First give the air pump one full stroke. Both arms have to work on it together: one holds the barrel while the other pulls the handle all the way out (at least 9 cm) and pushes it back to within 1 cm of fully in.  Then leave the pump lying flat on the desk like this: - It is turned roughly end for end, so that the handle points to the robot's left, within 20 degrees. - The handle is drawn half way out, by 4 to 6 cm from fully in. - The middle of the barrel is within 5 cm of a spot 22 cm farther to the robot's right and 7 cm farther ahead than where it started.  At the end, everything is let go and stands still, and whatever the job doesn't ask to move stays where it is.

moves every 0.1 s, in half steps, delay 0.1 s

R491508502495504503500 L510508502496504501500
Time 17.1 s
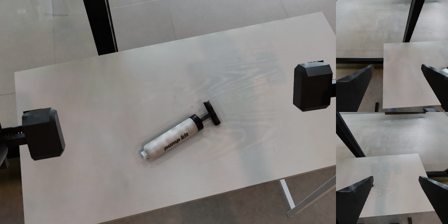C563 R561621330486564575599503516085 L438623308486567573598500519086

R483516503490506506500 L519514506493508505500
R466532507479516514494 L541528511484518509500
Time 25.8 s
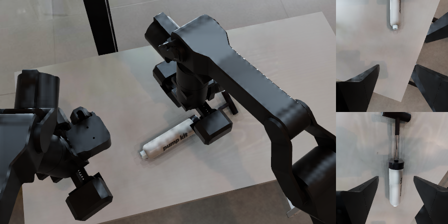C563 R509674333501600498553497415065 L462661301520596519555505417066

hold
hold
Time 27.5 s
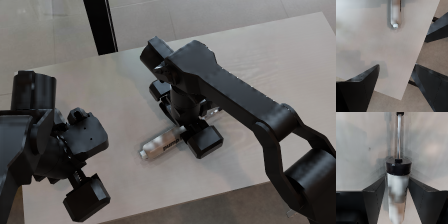C563 R507687331501600498552497415030 L462660301520596519555505417066

R500502500498500500490
R500500500500500500490
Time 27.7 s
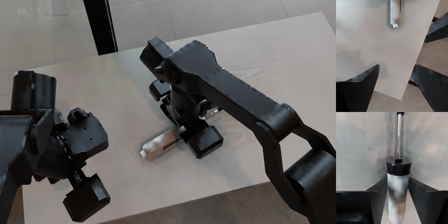C563 R506687331501600498552497415030 L462660301520596519555505417066

R500500500500500500490
hold
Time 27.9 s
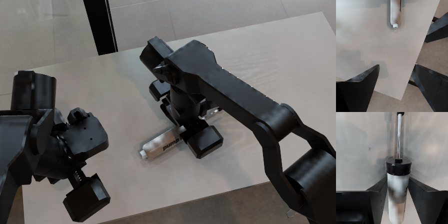C563 R507687331501600498552497415030 L462660301520596519555505417066

hold
hold
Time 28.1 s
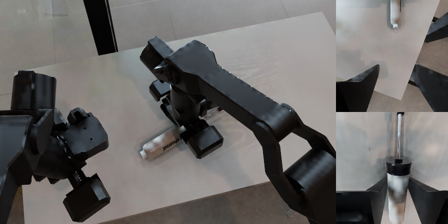C563 R507687331501600498552497415030 L462660301520596519555505417066

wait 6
R500494500500498500490
R500484500
R503472503500476500490
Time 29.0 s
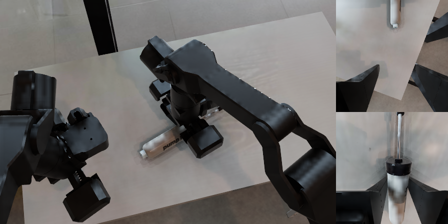C563 R506686332501600498552497415030 L462660301520596519555505417066

R509460506500454500490
R524462513502426500490
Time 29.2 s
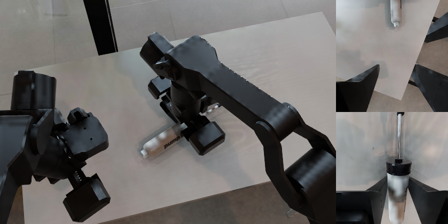C563 R507684332501600497560497420030 L462660301520596519555505417066

R537470518502412500490
R548480525500404500490
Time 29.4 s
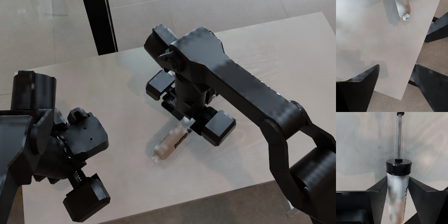C563 R511679334501600498584498446030 L462660301520596519555505417066

R550488525500402500490
R550492525500398500490
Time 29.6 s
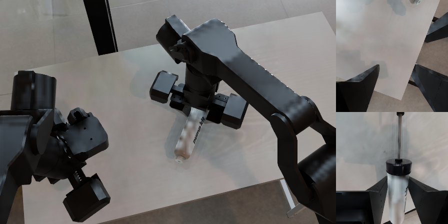C563 R515678336501600497595498469030 L462660301520596519555505417066

R550496525500400500490
R549496527500400500490
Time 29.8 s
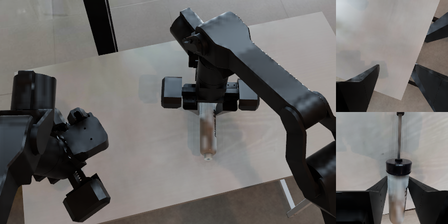C563 R521678339501600497599499512030 L462660301520596519555505417066

R549500527502400500490
R549500527502400500490
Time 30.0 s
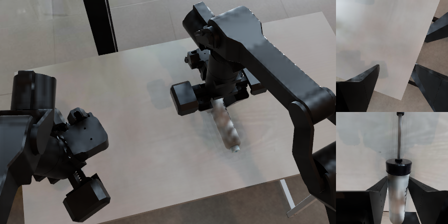C563 R526678342501600497589500545030 L462660301520596519555505417066

R550504525500402498490
R550504525500404500490
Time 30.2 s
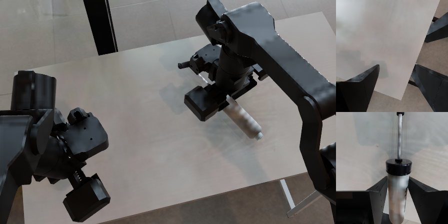C563 R530678344501600497575501566030 L462660301520596519555505417066

R548508525500408500490
R544514524500416500490
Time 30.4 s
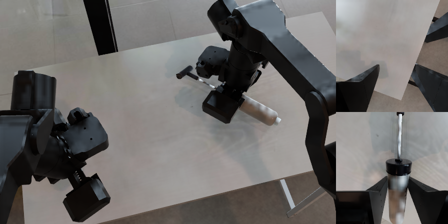C563 R536679347501600497543502590030 L462660301520596519555505417066

R539518521500424500490
R528526514500440500490
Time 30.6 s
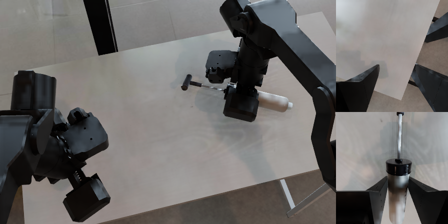C563 R540680350501600497517503599030 L462660301520596519555505417066

R518530510500452500490
R509532504500470500490
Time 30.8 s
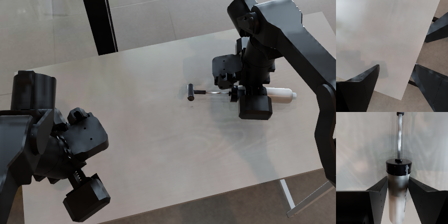C563 R542682351501600497503503600030 L462660301520596519555505417066

R502526500500482500490
R500518500500494500490
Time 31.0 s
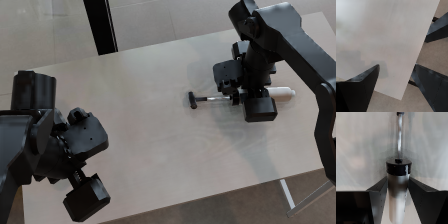C563 R543686351501600497493503600030 L462660301520596519555505417066

R500510500
R500506500
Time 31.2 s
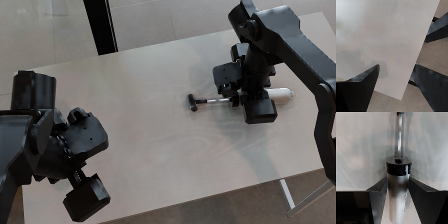C563 R543687351501600497492503600030 L462660301520596519555505417066

hold
hold
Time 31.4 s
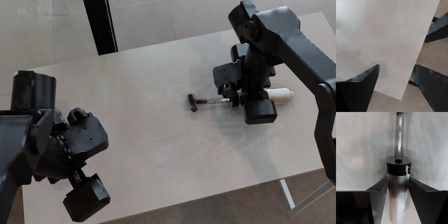C563 R543687351501600497492503600030 L462660301520596519555505417066

hold
hold
R500500500500500500523
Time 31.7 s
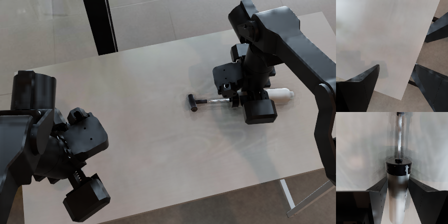C563 R543687351501600497492503600030 L462660301520596519555505417066

R500500498500500500523
R498484498500500500522
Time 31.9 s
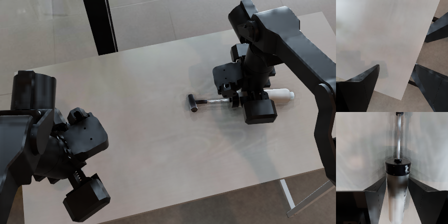C563 R543687351501600497492503600054 L462660301520596519555505417066

R498466498
R495444493502498500509
